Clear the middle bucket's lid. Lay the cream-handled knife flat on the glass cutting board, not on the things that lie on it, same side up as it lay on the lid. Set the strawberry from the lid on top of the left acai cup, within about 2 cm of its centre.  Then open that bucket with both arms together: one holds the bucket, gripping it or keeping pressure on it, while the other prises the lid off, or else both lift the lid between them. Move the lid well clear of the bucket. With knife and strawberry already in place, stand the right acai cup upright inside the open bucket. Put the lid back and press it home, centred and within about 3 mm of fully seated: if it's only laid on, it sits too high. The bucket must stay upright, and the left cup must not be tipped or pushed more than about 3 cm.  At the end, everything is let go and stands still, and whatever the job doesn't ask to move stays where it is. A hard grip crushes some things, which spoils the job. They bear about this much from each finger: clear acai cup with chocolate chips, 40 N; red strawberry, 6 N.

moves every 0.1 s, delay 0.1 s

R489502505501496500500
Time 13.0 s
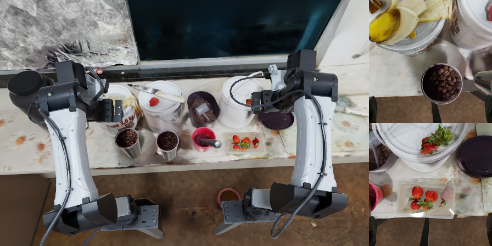C557 R568633355497589545600499507098 L434633347500589546600499502098

R478503509501491501500
R459507517502484502492
R446509523502479503492
R435512528503474504490
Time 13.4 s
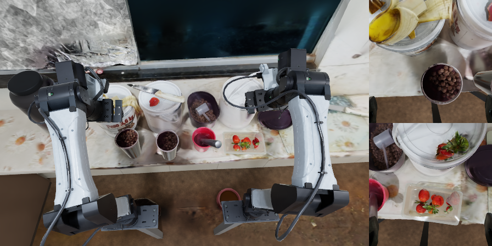C557 R561634358492588546598499518093 L434633347500589546600499502098

R430513532503472504494
R428512532504471505491
R426510533505470505494
R425507533506469505491
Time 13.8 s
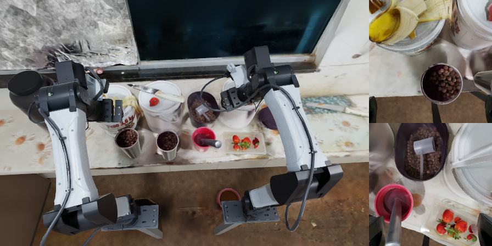C557 R539639366477588542589501545081 L434633347500589546600499502098

R424502534508468506494
R423499534509467507491
R423500532508467507494
R425500529507467507491
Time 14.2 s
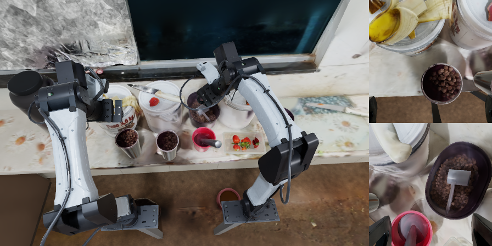C557 R516644377462586535571502570070 L434633347500589546600499502098

R427501526506468506494
R440501519505472505494
R452501512503477504500
R473501500501484503500
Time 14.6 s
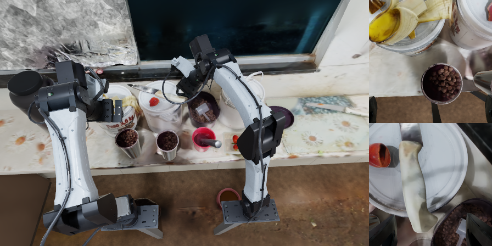C557 R494646388449581529548499588062 L434633347500589546600499502098

R486500494499490502500
R494500490498494501500
R495500491498495501500
R495500492498496502500
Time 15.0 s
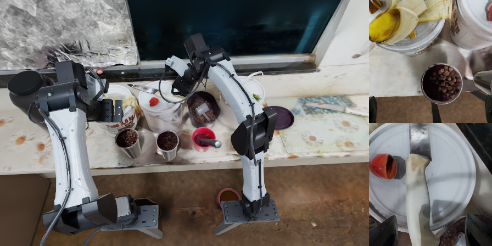C557 R490646389447581526542498591061 L434633347500589546600499502098

R495499492498496502500
R496500493498497501500
R498500495498498501500
R499500497
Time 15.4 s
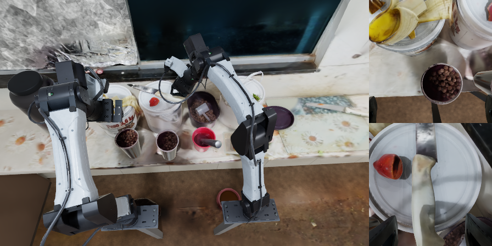C557 R489646388445580523539500592061 L434633347500589546600499502098

hold
hold
hold
hold
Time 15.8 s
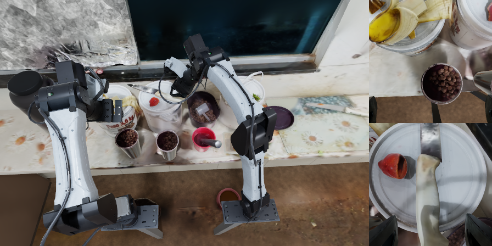C557 R489646387444580522538501592061 L434633347500589546600499502098

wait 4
R495507503500500499500
R489515504500500498500
R483525506499501497500
R478533509499501496500
R480536510499502496500
R485535512499503496500
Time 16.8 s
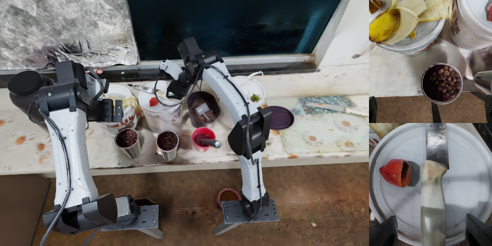C557 R484650387445581521536501593061 L434633347500589546600499502098

R488529512500503497500
R489525513501503498500
R492520510501503499495
R495517507500503498495
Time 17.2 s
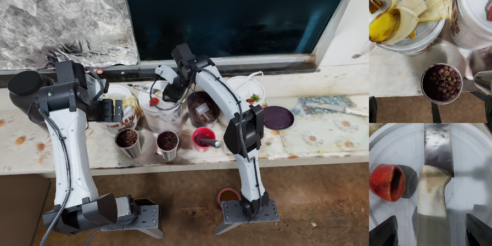C557 R480657389446582520536501593059 L434633347500589546600499502098

R498513506500503498490
R498511505500503498490
R499510505500502498490
R499511504500502498490
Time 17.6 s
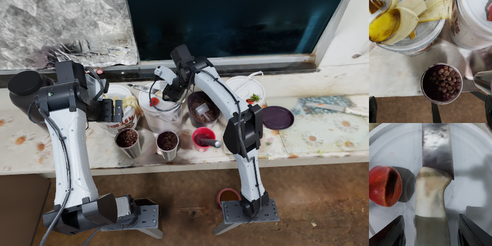C557 R479658389446582521537500593047 L434633347500589546600499502098

R499510503499502499490
R499508501499501499490
R500497499499501499490
R500488498499500499495
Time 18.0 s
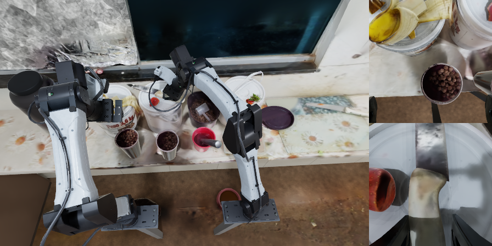C557 R479659390447582523538499592037 L434633347500589546600499502098

R505477492499500499495
R510466485499500500495
R515460481500500500505
R516455480
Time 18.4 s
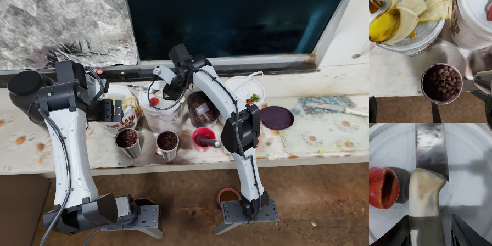C557 R480658389449584520539501592037 L434633347500589546600499502098

R513458484503500502500
R511461488504500503500
R508462492506500504500
R507463494506500504500
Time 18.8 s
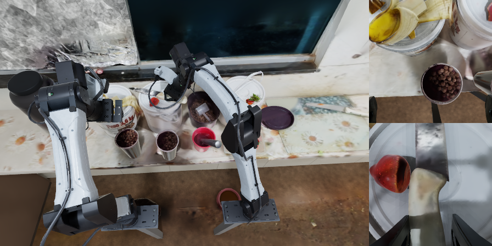C557 R482656386451586517539504592037 L434633347500589546600499502098

R506464495506500504500
R506464495506500504500
R505466496507499505500
R503475497505499504500
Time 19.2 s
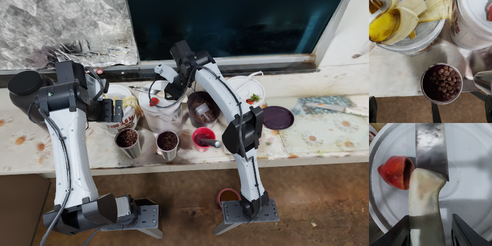C557 R482650384449584520539502592037 L434633347500589546600499502098

R500488499503499502500
R498502502
R498510502
R498511502
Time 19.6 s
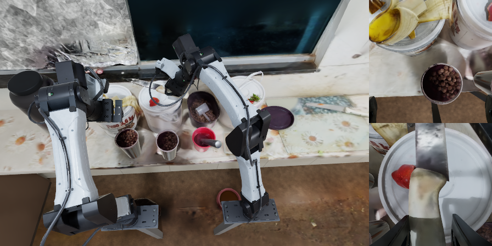C557 R483644384447582523539499592037 L434633347500589546600499502098

R498510502
R498510502
R499510502
R499510502
R499508502
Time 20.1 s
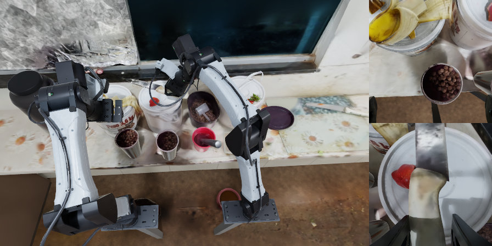C557 R483645384447582522538499593037 L434633347500589546600499502098

R499505502
R499501502
R500499501
R500498501
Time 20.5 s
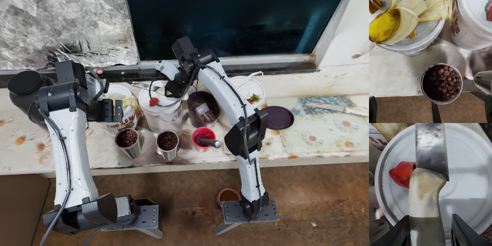C557 R483647384448583521538500593037 L434633347500589546600499502098

R500498500
R500497500
R500498499
R500497499
R513494495500506500500
R525491491500511500500
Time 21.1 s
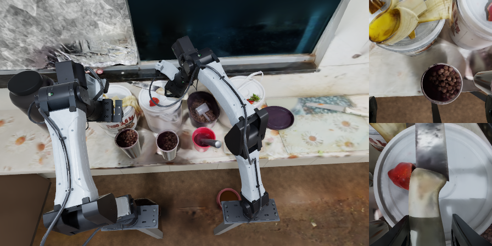C557 R483648384448583521538500592037 L433633347500589546600499502098

R548481484500521500500
R565464481504529501500
R578453479507536502500
R583452479508540501500
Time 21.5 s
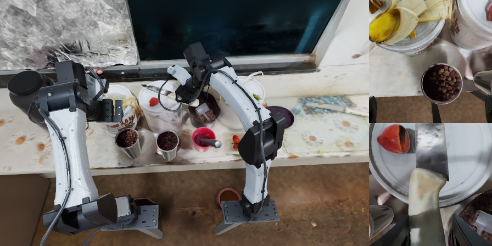C557 R497648378454585525554504584037 L433633347500589546600499502098

R585460479506542500500
R586470479503543499500
R590480478500544498500
R593485476499544498500
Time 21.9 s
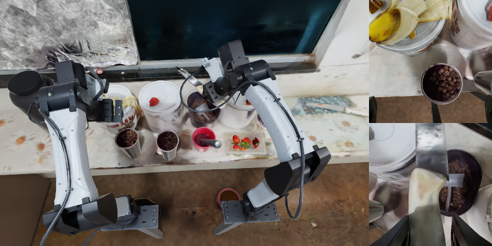C557 R523634371466581547582501557037 L433633347500589546600499502098

R595490476498544498500
R595493475498544498500
R595499478498544498500
R594504480498543498500
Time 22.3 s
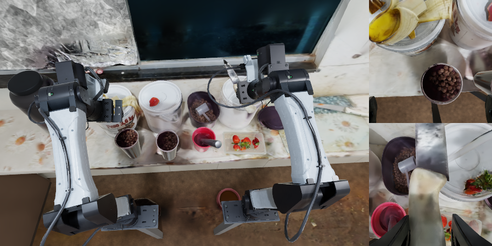C557 R553630366489581557599502516037 L433633347500589546600499502098

R593509483498543498500 L507503507500505500495
R591511486498542498500 L513506513499509500495
R590513490499542497500 L523511524499516501488
R591513495501541497500 L530515532499522501490
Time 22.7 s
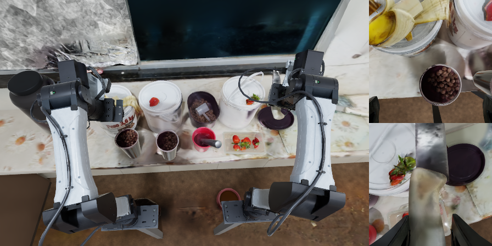C557 R586634361517583552594502466037 L436635350502590544600499496090

R592521499500542497500 L534515536499525501486
R592526500500544497500 L535514537500527501490
R585534500501543496500 L536511538501527500486
R580539499501542495500 L537509538502528500490
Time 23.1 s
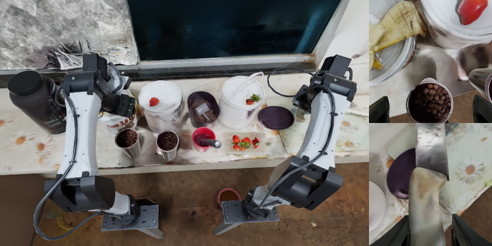C557 R610642361534585541575501434037 L445642359510592538597500474074

R571546499502535494500 L538508537502528500486
R565548501502529493500 L539509536502528500490
R556553502503523493500 L534508531501525499490
R551555504503521492500 L529507525501522499494
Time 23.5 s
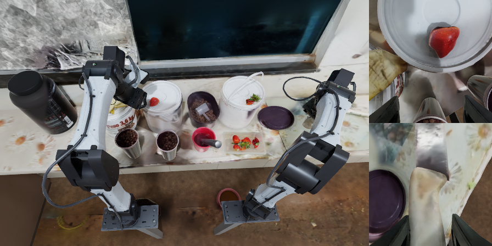C557 R629661361544586526551500414037 L456646372519592534586501450057

R545557505503519492500 L519502514501515498500
R542557506503519492500 L512499504501510498500
R536547505503517492500 L508497499500506498500
R532536503503515491500 L506496498500504498500
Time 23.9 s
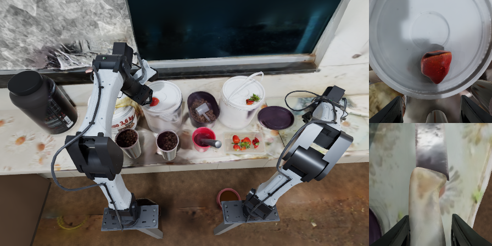C557 R640686362547587517536499407037 L460648377523592531579502438053

R524515501502511491500 L506497498500503498500
R519501500502508492500 L506498498499503498500
R514494498501507493500 L505499498499502498500
R511495496499506494500 L504500498
